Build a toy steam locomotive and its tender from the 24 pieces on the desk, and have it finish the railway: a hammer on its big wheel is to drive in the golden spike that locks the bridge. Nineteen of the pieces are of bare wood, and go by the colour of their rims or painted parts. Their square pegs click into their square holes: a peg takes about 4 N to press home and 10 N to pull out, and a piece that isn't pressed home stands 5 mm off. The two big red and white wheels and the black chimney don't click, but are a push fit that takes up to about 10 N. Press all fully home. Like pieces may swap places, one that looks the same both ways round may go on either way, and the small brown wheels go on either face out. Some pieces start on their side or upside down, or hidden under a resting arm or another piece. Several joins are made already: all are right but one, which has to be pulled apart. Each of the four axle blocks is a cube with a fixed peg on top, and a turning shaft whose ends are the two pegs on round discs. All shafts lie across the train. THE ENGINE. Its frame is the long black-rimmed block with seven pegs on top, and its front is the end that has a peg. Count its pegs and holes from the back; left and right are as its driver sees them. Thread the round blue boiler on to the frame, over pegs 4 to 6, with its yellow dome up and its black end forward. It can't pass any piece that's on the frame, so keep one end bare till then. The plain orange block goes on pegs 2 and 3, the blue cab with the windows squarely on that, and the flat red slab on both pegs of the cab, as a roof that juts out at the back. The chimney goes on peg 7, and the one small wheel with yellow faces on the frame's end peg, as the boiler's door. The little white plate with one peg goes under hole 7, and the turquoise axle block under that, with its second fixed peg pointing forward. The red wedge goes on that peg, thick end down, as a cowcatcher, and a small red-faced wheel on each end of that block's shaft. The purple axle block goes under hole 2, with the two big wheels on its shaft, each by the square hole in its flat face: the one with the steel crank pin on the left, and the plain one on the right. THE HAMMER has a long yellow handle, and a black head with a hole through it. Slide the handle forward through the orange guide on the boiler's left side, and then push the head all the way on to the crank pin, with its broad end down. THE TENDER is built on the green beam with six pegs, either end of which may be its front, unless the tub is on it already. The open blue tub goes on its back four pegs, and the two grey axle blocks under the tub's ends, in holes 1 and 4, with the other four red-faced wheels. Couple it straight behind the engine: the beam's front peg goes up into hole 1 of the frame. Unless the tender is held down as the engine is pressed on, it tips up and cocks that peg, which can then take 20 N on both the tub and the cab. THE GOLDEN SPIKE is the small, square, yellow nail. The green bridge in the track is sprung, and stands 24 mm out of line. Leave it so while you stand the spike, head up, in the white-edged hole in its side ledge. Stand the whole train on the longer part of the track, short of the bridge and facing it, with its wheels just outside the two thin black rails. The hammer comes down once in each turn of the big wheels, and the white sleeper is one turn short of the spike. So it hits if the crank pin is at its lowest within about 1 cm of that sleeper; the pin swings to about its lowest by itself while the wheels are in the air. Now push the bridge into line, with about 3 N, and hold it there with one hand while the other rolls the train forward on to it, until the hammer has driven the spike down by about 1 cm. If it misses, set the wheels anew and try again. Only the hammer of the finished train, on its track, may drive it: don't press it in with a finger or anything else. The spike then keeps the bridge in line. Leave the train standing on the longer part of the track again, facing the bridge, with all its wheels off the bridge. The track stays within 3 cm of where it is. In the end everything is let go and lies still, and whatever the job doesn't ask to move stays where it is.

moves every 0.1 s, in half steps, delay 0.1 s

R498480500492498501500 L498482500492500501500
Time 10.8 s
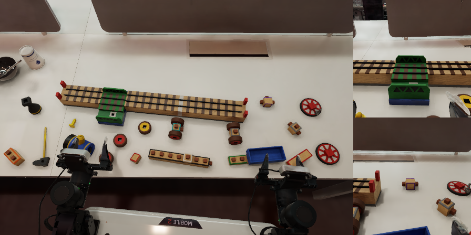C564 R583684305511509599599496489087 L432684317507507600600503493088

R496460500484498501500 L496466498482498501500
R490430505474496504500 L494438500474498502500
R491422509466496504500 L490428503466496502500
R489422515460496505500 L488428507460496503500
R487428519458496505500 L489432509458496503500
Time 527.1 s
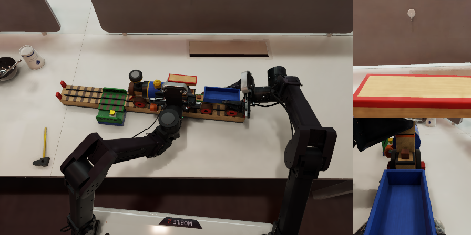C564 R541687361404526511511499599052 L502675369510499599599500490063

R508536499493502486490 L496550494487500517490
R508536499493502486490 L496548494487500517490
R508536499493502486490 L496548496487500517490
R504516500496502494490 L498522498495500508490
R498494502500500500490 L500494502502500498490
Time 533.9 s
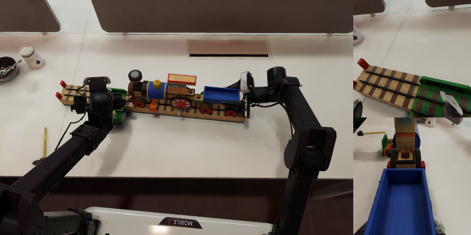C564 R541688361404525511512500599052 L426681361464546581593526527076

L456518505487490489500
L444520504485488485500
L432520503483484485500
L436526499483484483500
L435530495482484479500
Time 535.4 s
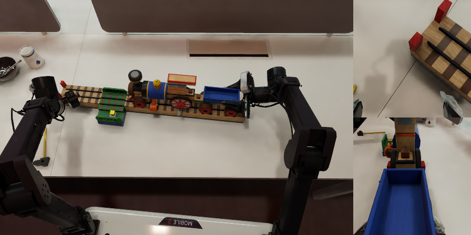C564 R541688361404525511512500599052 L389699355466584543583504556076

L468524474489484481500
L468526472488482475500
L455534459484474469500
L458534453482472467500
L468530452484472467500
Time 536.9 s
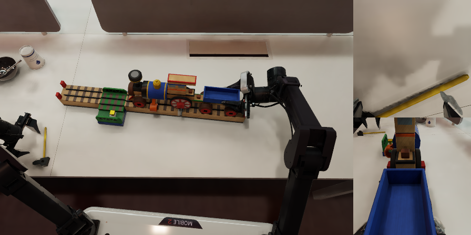C564 R541688361404525511512500599052 L366714325515599506526491596076

L504496450490468467500
L506490451490468467500
L509486455490470467500
L510490469492480476500
L512488475495484480500
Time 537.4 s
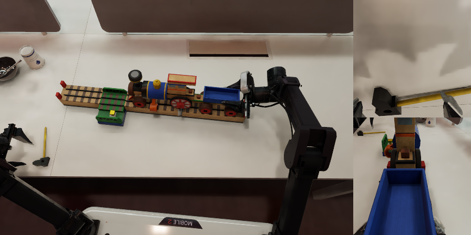C564 R541688361404525511512500599052 L364713314534594504501495600076

L511486479497484482500
L511486479497484480500
L511488479497486482500
L511490487497490486500
L511486485497488486500
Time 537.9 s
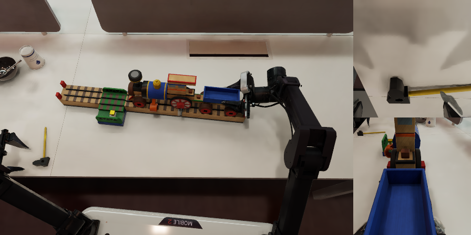C564 R541688361404525511512500599052 L364711310543590506490498599076

L509482481497484484500
L509484483497488486500
L509490491499494490500
L512494499499498492500
L512496501500498494500
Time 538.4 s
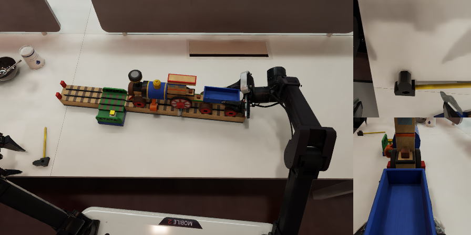C564 R541688361404525511512500599052 L364709307547588509482500598076

L510496501500500494500
L510496501
L508496501
L504498500
hold
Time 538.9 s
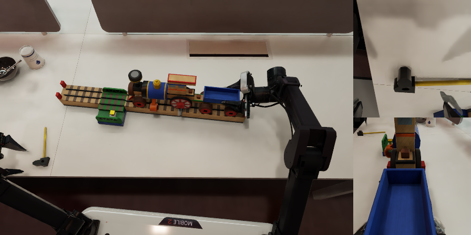C564 R541688361404525511512500599052 L365709307549587508482501598076

hold
hold
L508510501498498500461
L516520503496496500461
L518526505496496502474
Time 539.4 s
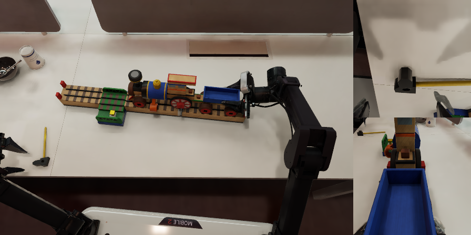C564 R541688361404525511512500599052 L366710307550586508481502598054

L517524507496496504493
L513524507498496506500
L510524505
L506520504
L502510504
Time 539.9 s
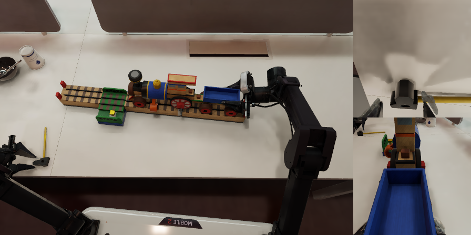C564 R541688361404525511512500599052 L371717308549587506480504598038

L502508504
L504508504
L504510504
L504512504
L504512504
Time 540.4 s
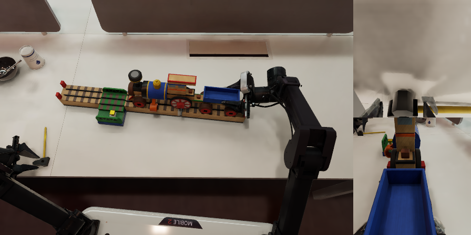C564 R541688361404525511512500599052 L372719308549587507480504598038

L502506502
hold
hold
hold
L498500502500500502462
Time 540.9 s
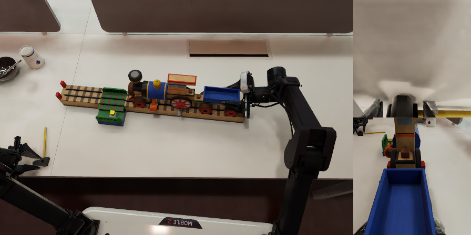C564 R541688361404525511512500599052 L373720308549587507479504598038

L498500500500500502462
L500500498500500500476
L500500498500500500483
L500500498498500500483
L500500498498500500483
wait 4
L500478498
L500456500
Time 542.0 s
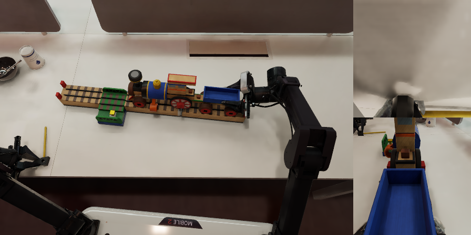C564 R541688361404525511512500599052 L373720308548587507479504598017

L506436500498500500490
L512430495496500502490
L521438486484500507490
L529446482475498514490
L528460478469496520490
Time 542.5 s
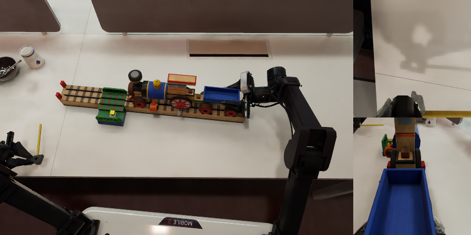C564 R541688361404525511512500599052 L374707307544590500480510597017

L526470476468496522490
L520480474468494526490
L516484475470494528490
L508488477472492532490
L505492480474492534490
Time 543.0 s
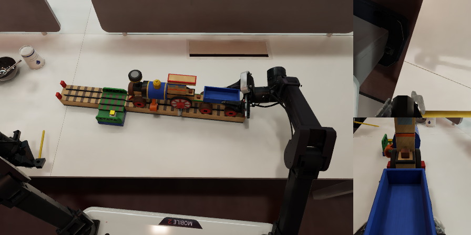C564 R541688361404525511512500599052 L379700301525594478475528593017

L499494482477492536490
L495494484479492538490
L491496489483492539490
L489498493485494541490
L486498497487494543490
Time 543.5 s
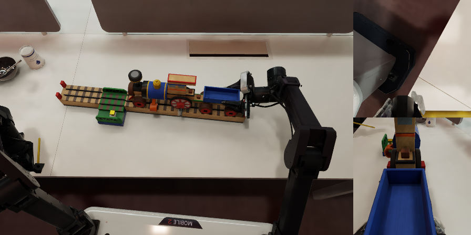C564 R541688361404525511512500599052 L380699297499592462462535585017

L484498499489494545490
L482498503493494547490
L480498507495494546490
L481500511497496546490
L481500513499496546490
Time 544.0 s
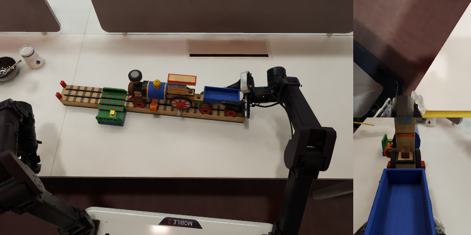C564 R541688361404525511512500599052 L377699298470584455449526582017

L483500517503498546490
L482500521505500548490
L484502525509500547490
L486504529511502547490
L488508531513502545490
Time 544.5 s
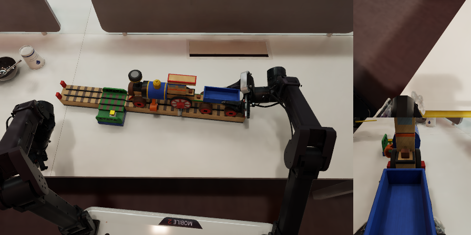C564 R541688361404525511512500599052 L375700302443570457444505582017

L490512533513504545490
L492520535515504543490
L495526536515506541490
L496532528512504529490
L495530520509502519490
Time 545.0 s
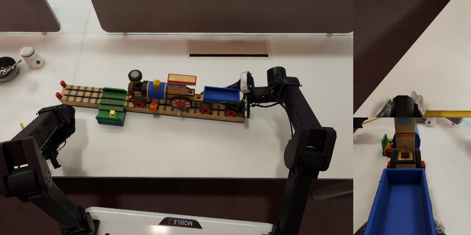C564 R541688361404525511512500599052 L374706309422553467450479584017

L495528512507502514490
L497516508503502510490
L496512506500502506490
L496512502
L496514502
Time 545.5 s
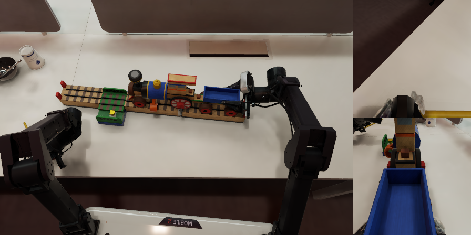C564 R541688361404525511512500599052 L374710311420551468451474583017

L496516500
L496516502
L496516502
L496510500
L498504500
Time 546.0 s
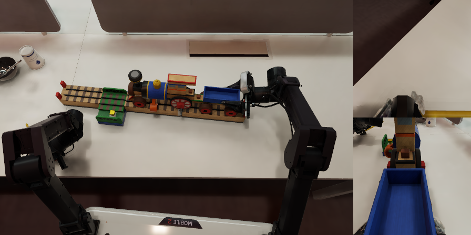C564 R541688361404525511512500599052 L374714311420550468451474583017

hold
hold
hold
L498502500498502502517
L498502500498500502517
L500502500500500500514
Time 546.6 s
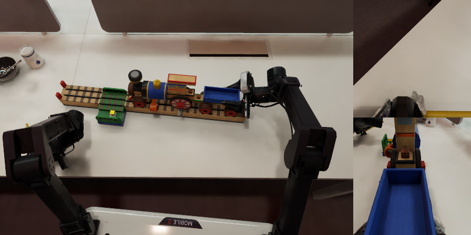C564 R541688361404525511512500599052 L374714311419549468452473583031

hold
hold
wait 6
L517488507
L535478513
L551470516
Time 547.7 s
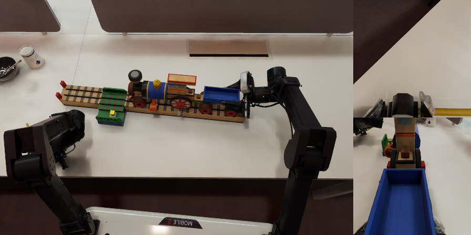C564 R541688361404525511512500599052 L375713312418549469452473584033

L555470512498498498505
L556456496495494492500
L555440480497490490500
L549424452495484482500
L541416433494482478500
